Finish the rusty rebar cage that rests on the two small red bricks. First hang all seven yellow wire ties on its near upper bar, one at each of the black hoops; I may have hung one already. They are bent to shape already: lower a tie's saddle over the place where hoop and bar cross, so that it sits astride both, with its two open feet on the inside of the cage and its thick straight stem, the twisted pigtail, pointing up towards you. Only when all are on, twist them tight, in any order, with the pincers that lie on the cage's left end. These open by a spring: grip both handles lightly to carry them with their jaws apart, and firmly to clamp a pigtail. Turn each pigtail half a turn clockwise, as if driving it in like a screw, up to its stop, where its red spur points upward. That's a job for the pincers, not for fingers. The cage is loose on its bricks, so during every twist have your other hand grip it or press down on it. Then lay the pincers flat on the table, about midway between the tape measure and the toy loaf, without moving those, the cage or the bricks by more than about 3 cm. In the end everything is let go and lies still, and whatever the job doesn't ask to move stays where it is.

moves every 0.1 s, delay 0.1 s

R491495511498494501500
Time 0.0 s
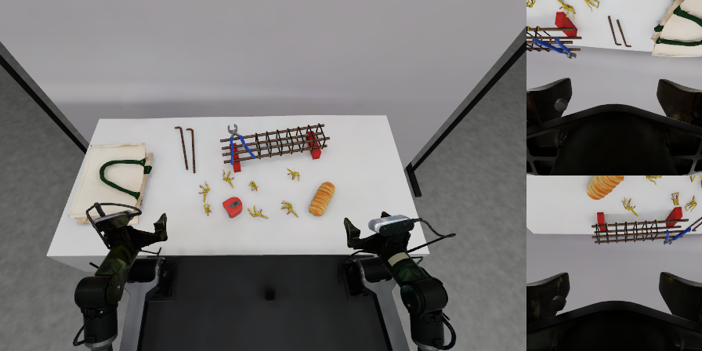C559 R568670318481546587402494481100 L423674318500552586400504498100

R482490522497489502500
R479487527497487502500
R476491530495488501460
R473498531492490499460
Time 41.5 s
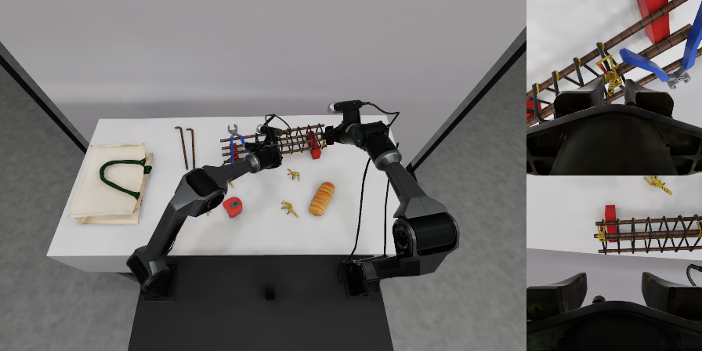C559 R557672389492578563402504483061 L500713403485575564410462524024

R472520486495488490464 L505476483
R469523485494487489464 L505474480
R475523487494489490478 L502478482
R475523487494488490500 L486487484495501502500
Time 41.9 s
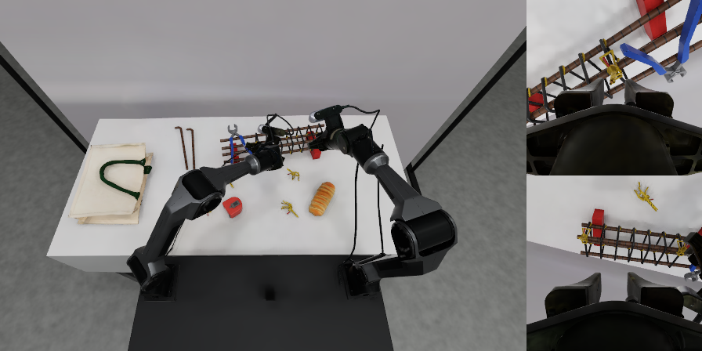C559 R547676385490580559406513467026 L502707399487574565410463524024

R474523487495488490500 L471495485490503504500
R474523487495488490500 L463500485488505506500
R473524487495488489500 L459505487487506506534
R474524487495488489500 L461509488488506505534
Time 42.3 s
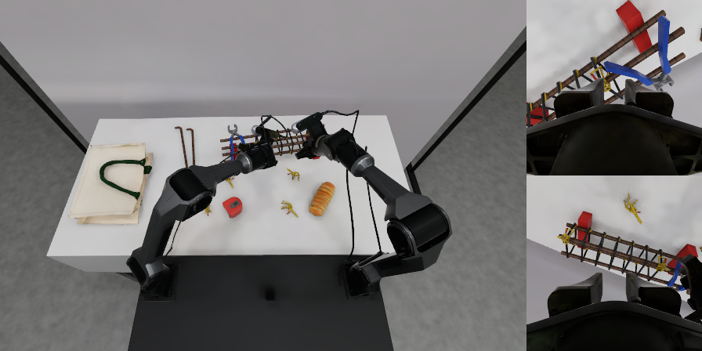C559 R538681382490583556413520455025 L491707394484581556414461532037

R473523487496488489500 L462512488487507504521
R483517491497492492500 L476507491492505502500
R482516491498492492500 L477508492492505501500
R479517491498491491500 L475511491491504501500
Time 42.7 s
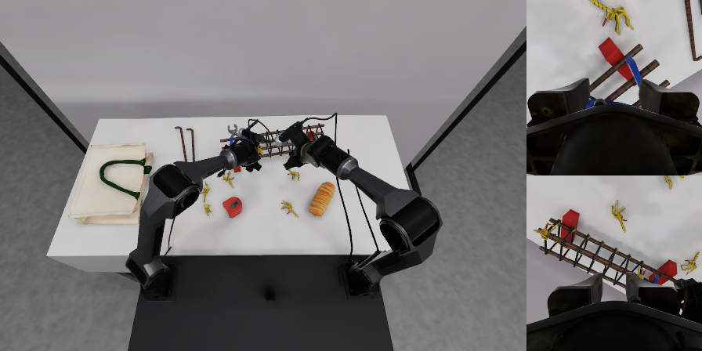C559 R530685378491584553421526444025 L480711390483587546417462542057

R475519490498489490500 L470516489489505502500
R481515492498492492500 L477511492492503501500
R481514492499492492500 L476512492492503500500
R478515491499491491500 L475514492491503500500
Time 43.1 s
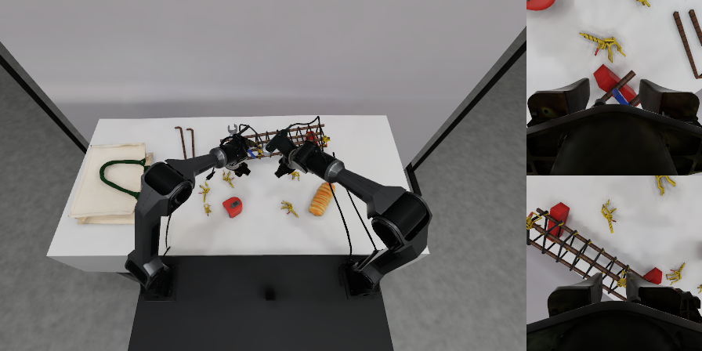C559 R522690375491586551430532435025 L471716387482591537420465549057

R474517490499489490500 L471518490490504500500
R481514492499492492500 L478513493492502500500
R480515491500492492500 L477513492492502499500
R477516491501490491500 L475515492492501498500
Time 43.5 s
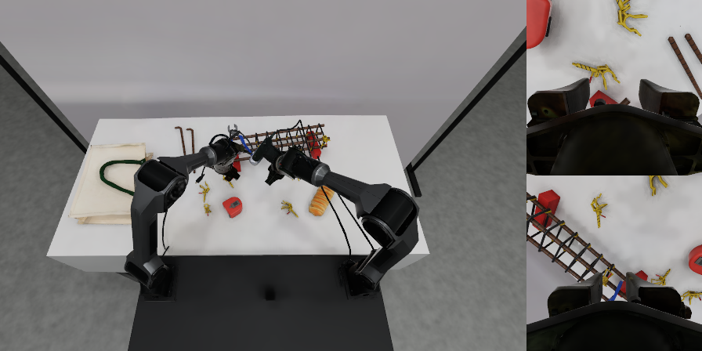C559 R514693372492586550441537428025 L461722385483595527421470554057

R472518490501489490500 L471520489490502498500
R480514492500492492500 L478514492493501498500
R480515491501492492500 L477513492493500497500
R477516490501491492500 L474516491493500497500
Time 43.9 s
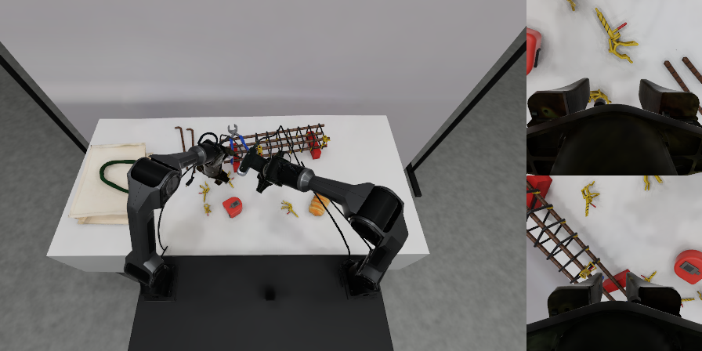C559 R506697369493586551452542423025 L452727382485597518421477557057

R471519489502489490500 L469520489491500496500
R479515491502492492500 L476515492493500497500
R478516490502492492500 L489508495496500498500
R475517489503491492500 L499503498
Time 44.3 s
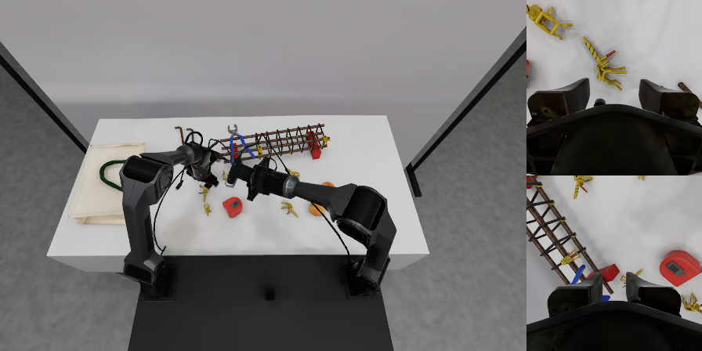C559 R497702366493585552465547419025 L443732379488599510420484558057

R469519487504489491500 L503501499
R479515490503492493500 L503501499
R479515490503492493500 L503501498
R476516489504492493500 L502501499
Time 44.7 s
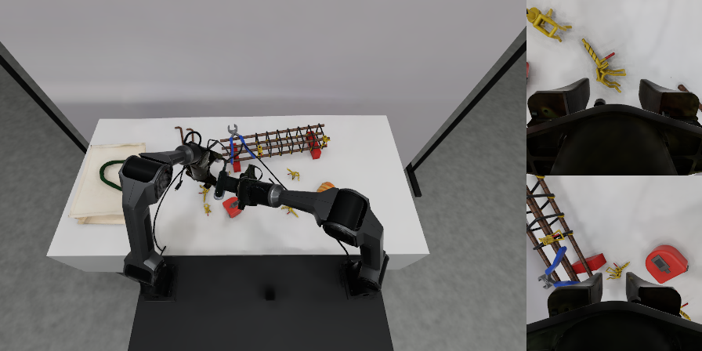C559 R487707362492584554478552417025 L444732379488599510420484558057

R470519488505490492500 L502501499
R479516490504493493500
R479516489504493494500
R476517488505493494500
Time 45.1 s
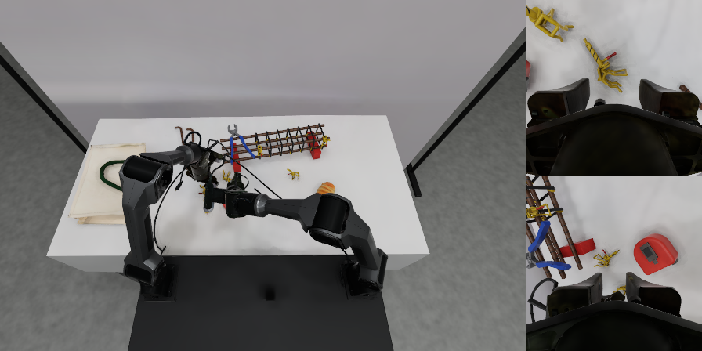C559 R478712358490582557490556418025 L444732379489599510420485558057

R470519487506491493500
R480515490505494494500
R480515489505493495500
R477516488506492495500
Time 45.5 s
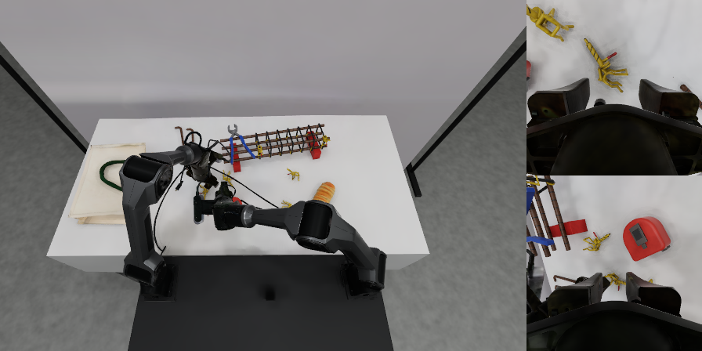C559 R468717353487579560501561420025 L444732379489599510420485558057

R474518488507492495500
R481516490506494495500
R484514490505495496500
R486511491505496497500
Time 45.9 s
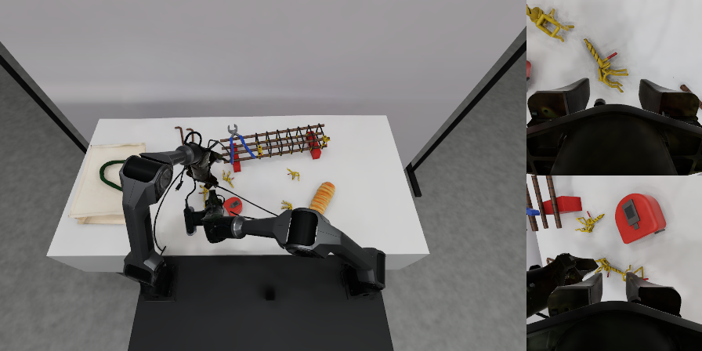C559 R460722349484576563510565425025 L444732379489599510420485558057

R489510495505497497500
R491509495504498497500
R494508496504498497500
R495507497503499498500
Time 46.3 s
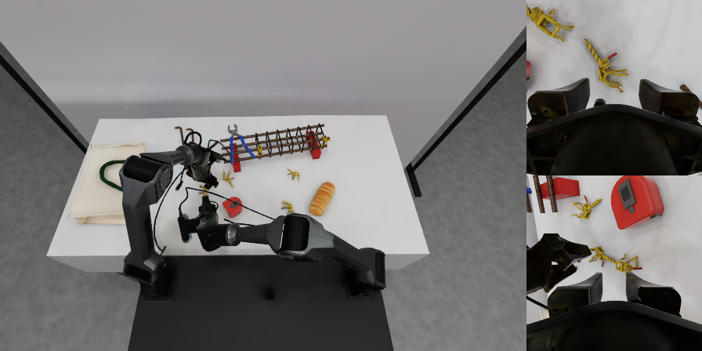C559 R455723348482573565513568428025 L444732379489599510420485558057

R496510496503498497500
R496512493503498496500
R496515490503498496500
R500500500500500500500
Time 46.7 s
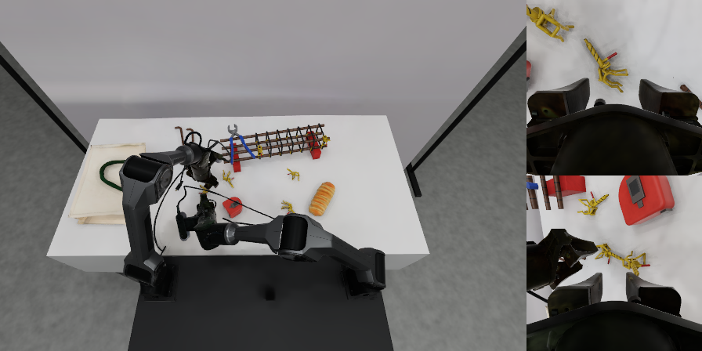C559 R454723349481572567513569429025 L444732379489599510420485558057

R500500500
R500503497
R501503497
R514496502497499502500 L499510501
R526489507493499504500 L499520502
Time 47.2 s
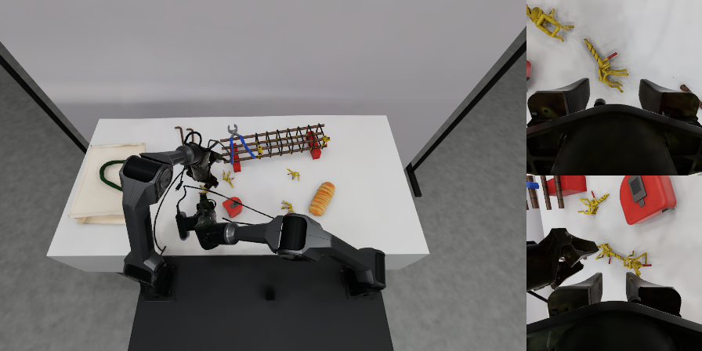C559 R454723349480572566513569429025 L444733379489599510420485558057

R534483510491499507500 L498527503
R526483513494500507500 L497520503
R527482513494501508500 L496513503
R530481510494501509500 L496509503
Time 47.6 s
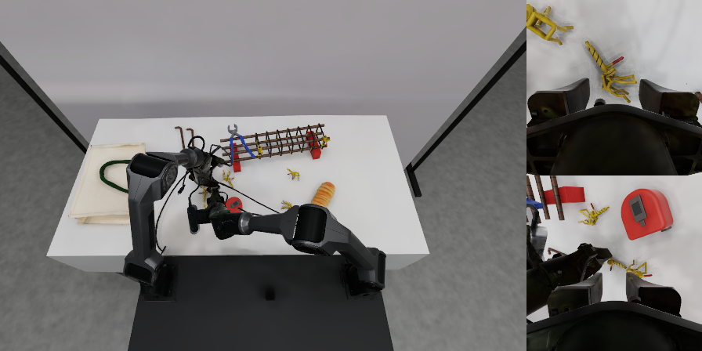C559 R463718352474576560510564424025 L445740379489599509420486559057

R536478511493502510500 L496509504
R526483510495502508500 L495506503
R526482510496503509500 L495504502
R529481509496502510500 L495503503
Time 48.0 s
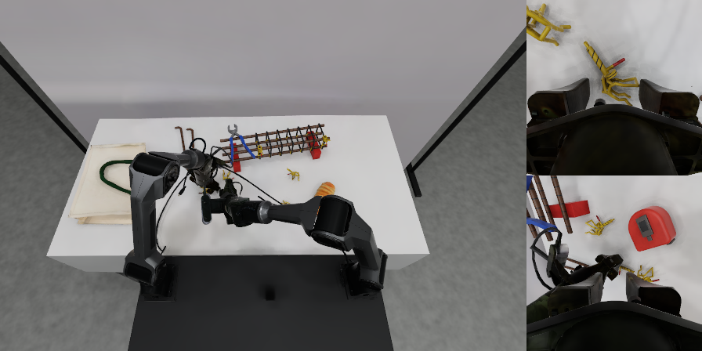C559 R472712355468577556502560420025 L445742379489599510421486559057

R536478510495503512500 L496503502
R526483509496503509500 L496502502
R527482509497504510500 L496501502
R530481508497504511500 L496500502
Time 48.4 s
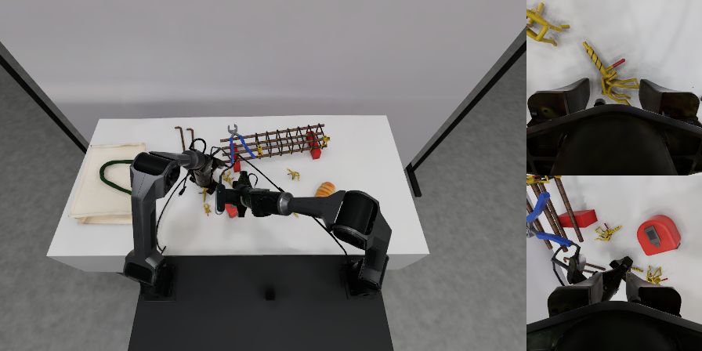C559 R481706358462575554493556417025 L445743379489599510420486559057

R536477510498504514500 L496500502
R526483508498504511500 L496500502
R526483508499504511500 L496500502501500500478
R529481509499505513500 L497500501501500500478
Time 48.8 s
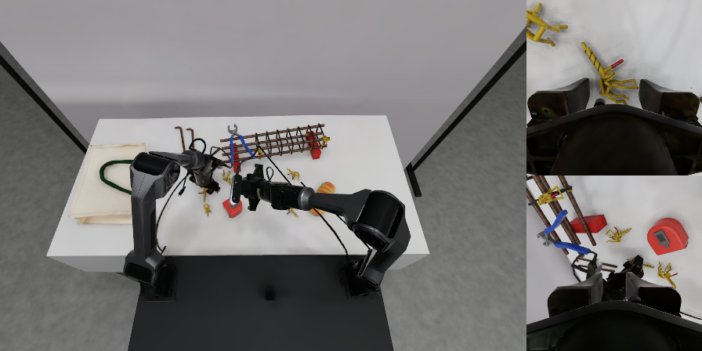C559 R489700361455571554484553417025 L444743379489599510420485558049

R534479510499506515500 L499500500501500500487
R536477512500507516500 L499500500500500500494
R537476512501507517500 L499500500500500500494
R532479511501506515500 L500500500500501500494
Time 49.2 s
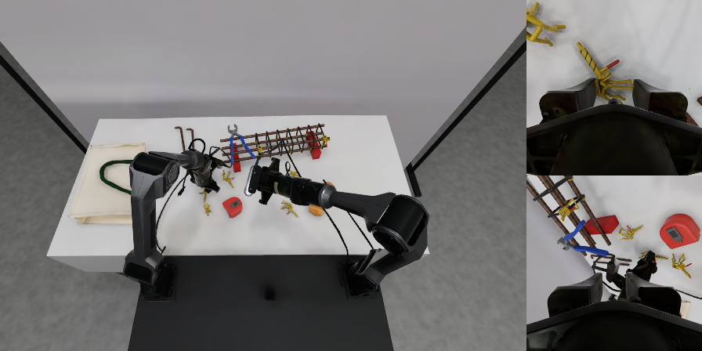C559 R500693366447563557469548418025 L444743380489599510420485558043

R532480512501507516500 L500494499500501500504
R534481513501508518500 L500489499
R528485510501506515500 L500489499
R526488512501506516500 L502475499
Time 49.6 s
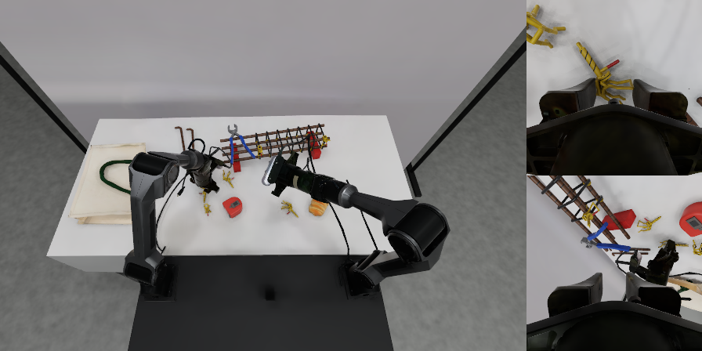C559 R510687370442553562455543422025 L444742380489599511421485559043

R526490514501506518500 L503463497
R522492512500505516500 L503465496
R515501515498504517500 L516471491498494494500
R508511518496503518500 L530476487497490488500
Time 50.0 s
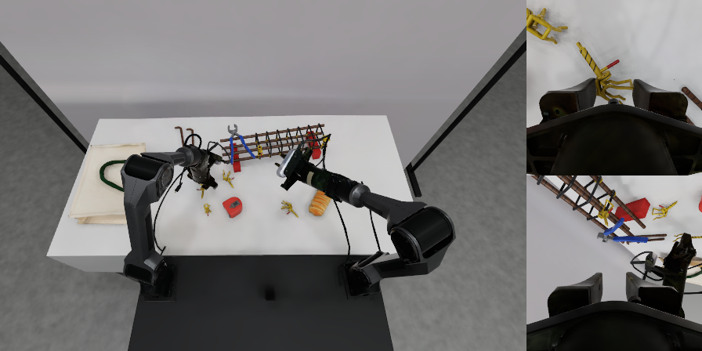C559 R516685375438542566444535425025 L444734379489599511420485558043

R505515515496502515500 L531481488498491488500
R504512508497501509500 L534480489497489486500
R503505502499501504500 L537479489496488484500
R503503500 L540476490495485481500
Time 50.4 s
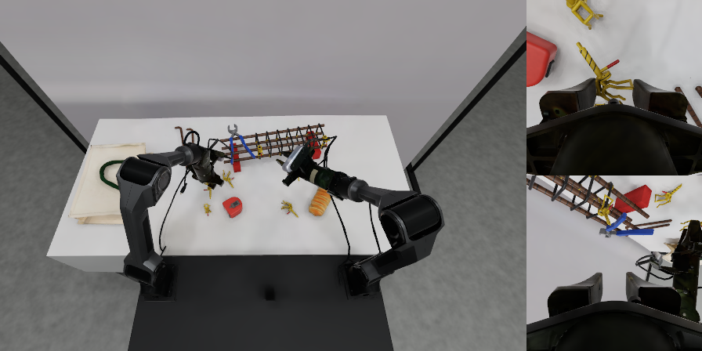C559 R516687378433536565439525424025 L453729376502600508412498547043

R503504500 L543474494496485480500
R503505500 L543473499496485480500
R503505500 L543472503496485479500
R503504500 L542471505495485479500
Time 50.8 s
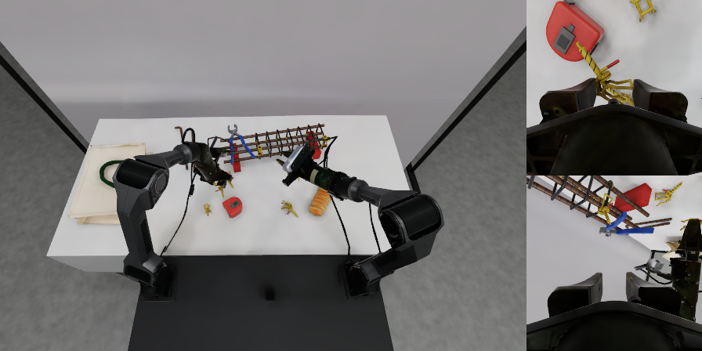C559 R517688378433536565439524425025 L464723375520598506406517530043

R502503500 L542470507495485478500
L541470510494485478500
L540470511494485478500
L539470513494486478500
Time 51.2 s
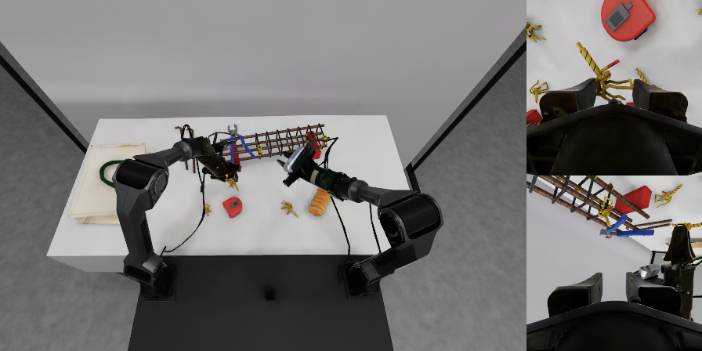C559 R517689378434536566439524425025 L475716377540592506409538513043

L538472513493486478500
L539473513492487477500
L539472513491487477500
L540471513490488477500
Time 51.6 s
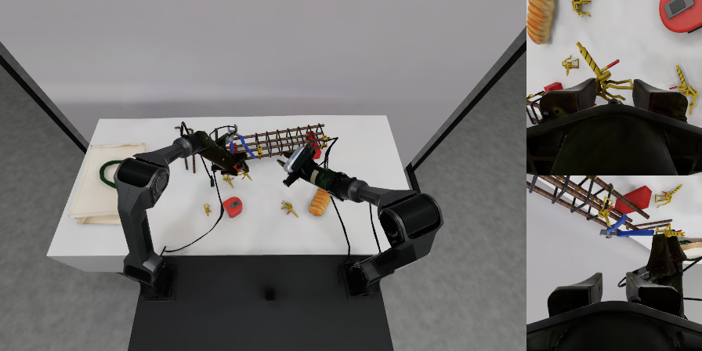C559 R517689378434536566438524425025 L485710382557582508418558496043

L540470513490488476500
L538471511491490477500
L534473509492492480500
L530475507494494483500
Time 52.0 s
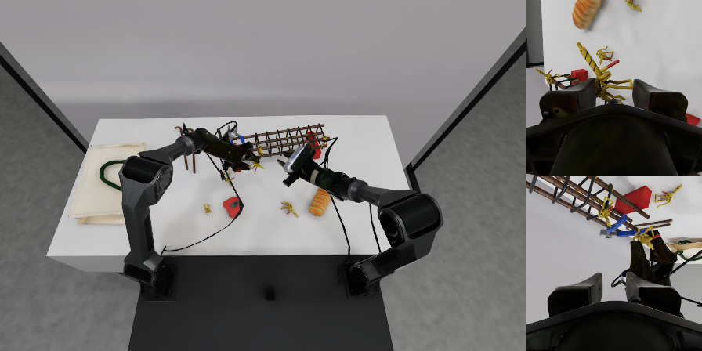C559 R517689378434536566438524425025 L494705386572569510434572478043

L522480504496497488500
L521481502496499489500
L520482501497499490500
L520482500497499490500
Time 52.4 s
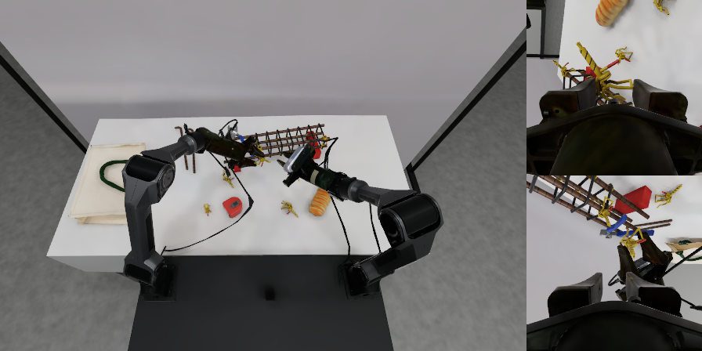C559 R517689378434536566438524425025 L498702389577562512442577472043

L520483500497499490500
L519483500497500491500
L518483500498500491500
L517483499498500491500
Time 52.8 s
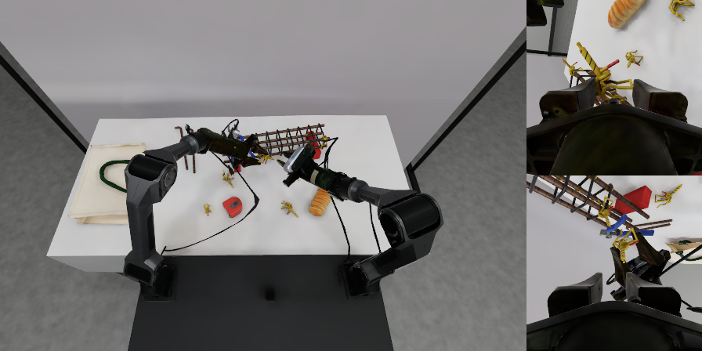C559 R517689378434536566438524425025 L501700389580558512448579468043

L516483499498500492500
L514486498499502493500
L512487498500502495500
L510488498500502495500
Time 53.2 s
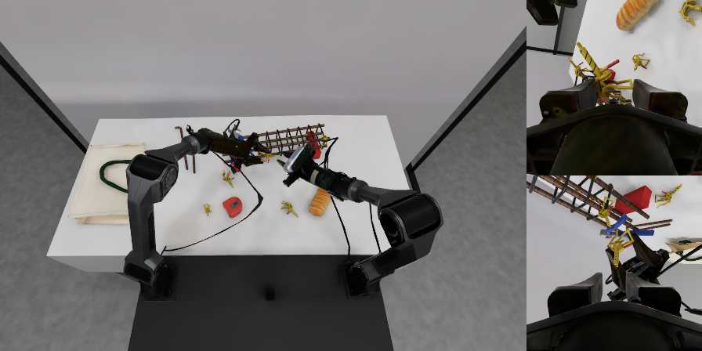C559 R517689378434536566438524425025 L503699390582556513451580465043

L510487498501502496500
L509487498501502496500
L509488498501503496500
L508490498501502496500
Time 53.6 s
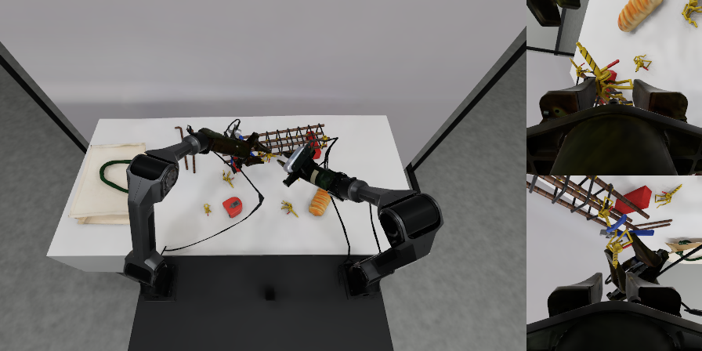C559 R517689378434536566438524425025 L504698390583554512452581466043

L505493498501502498500
L502497499
hold
hold
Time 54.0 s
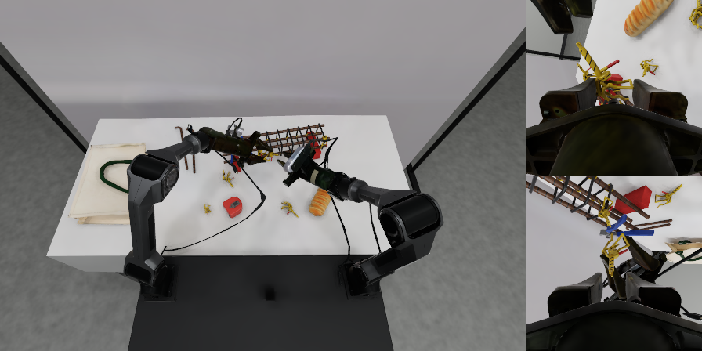C559 R517689378434536566438524425025 L505696389585552511454582467043

hold
hold
R496502505500500501500
R493504510499501502500
R492504513
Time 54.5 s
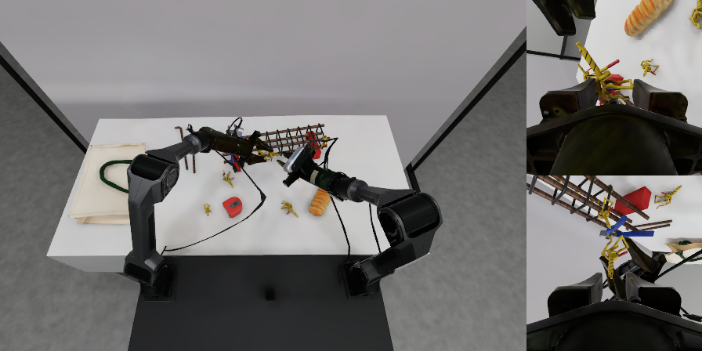C559 R517690379434537566438523425025 L505696389585552511454582467043

R491501511501501503500
R491499509
R490498507
R490497508
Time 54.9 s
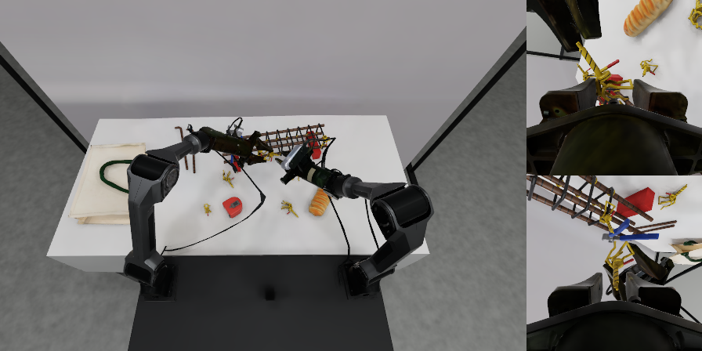C559 R516692383435536567436521426025 L505696389584552511453582467043

R490497507
R491498506
R492498505
R493497504
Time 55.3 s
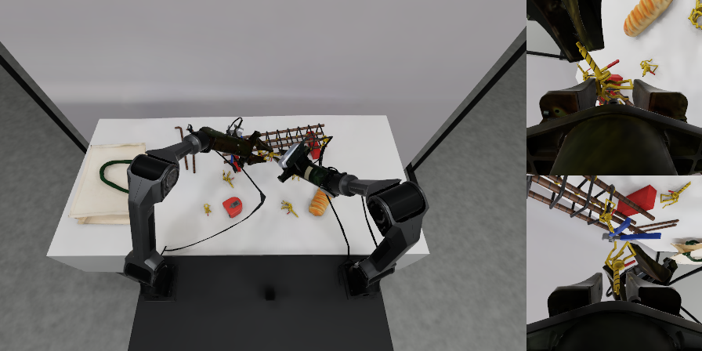C559 R514693384435536567436521426025 L505696389584552511453582467043

R494496502
R495495501501499500480
R496495501501499500480
R496495501501499500492
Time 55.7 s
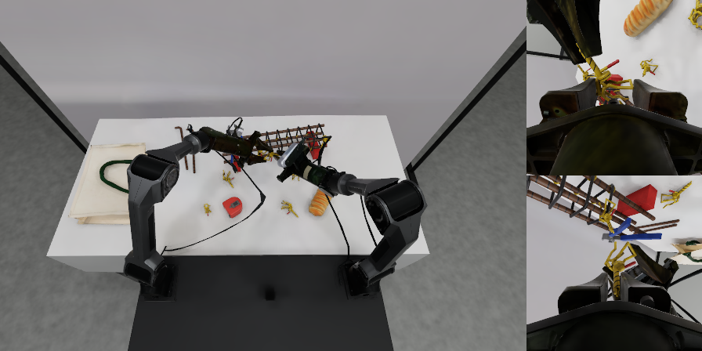C559 R513693385434536566436521426007 L505696389584552511453582467043

R496495501
R497496501
R498496501
R498497501 L501501498499500500519
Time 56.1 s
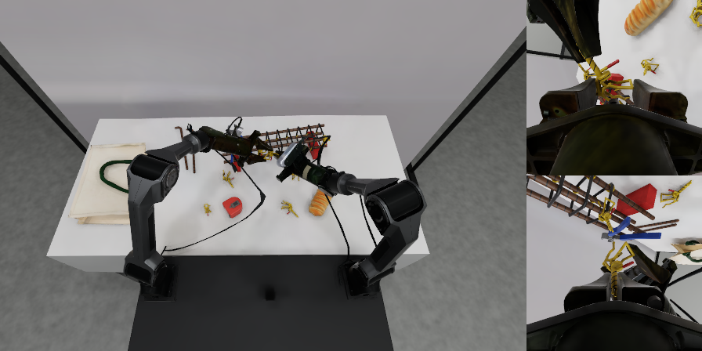C559 R513693385435536566436522426007 L505696390584552512454582467043

R499497501 L501501498499500500519
L501501498499500500512
hold
R500501498
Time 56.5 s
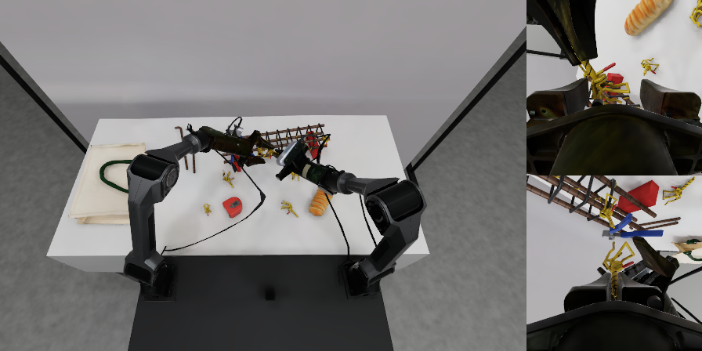C559 R512692385434535567437522426007 L505696389584552511454582467060

R500501498
R500501498
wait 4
L487493499
L474485497
R514496505502502499500 L479487498505503501500
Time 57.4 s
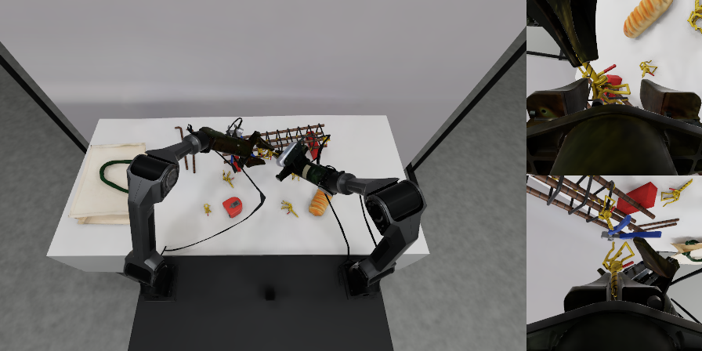C559 R512692385434536566437522426007 L503696388585552510453582466060

R528493510503504497500 L488491501510506503500
R536491513504505496500 L498497502513508504500
R540493518504504494500 L504498501515510505465
R540497521503504492500 L506497502516511504465
